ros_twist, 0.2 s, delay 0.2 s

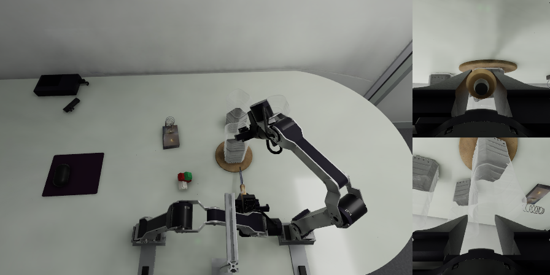R 339 -105 259, 54 22 -81, -37 93 1, 44. L 143 -94 63, 79 1 -61, -1 100 0, 24. Camera -127 41 989, 51 2 -86, 0 -100 -2

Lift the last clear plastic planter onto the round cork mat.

right_twist: {linear: {x: -0.008, y: 0.012, z: -0.002}, angular: {x: 0.00, y: -0.01, z: 0.74}}
right_gripper: {position: 0.044}
left_twist: {linear: {x: 0.000, y: 0.000, z: 0.000}, angular: {x: 0.00, y: 0.00, z: 0.00}}
left_gripper: {position: 0.000}
